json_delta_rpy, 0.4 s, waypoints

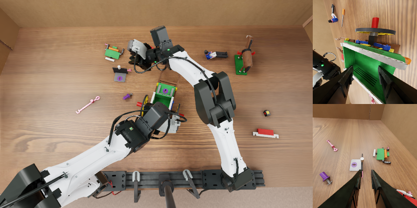R 501 131 101, 14 85 -50, 99 -14 4, 23. L 256 21 116, 58 -26 -77, -77 15 -62, 56. Camera 59 26 791, 32 0 -95, -2 -100 0

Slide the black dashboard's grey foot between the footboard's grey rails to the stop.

{"right": {"position": {"x": -10.1, "y": 10.6, "z": -31.2}, "rotation": {"roll": 0.2, "pitch": 2.5, "yaw": 2.5}, "grip": 0.25}, "left": {"position": {"x": -3.6, "y": 4.2, "z": -14.5}, "rotation": {"roll": 1.7, "pitch": 2.0, "yaw": 0.5}, "grip": 0.60}}
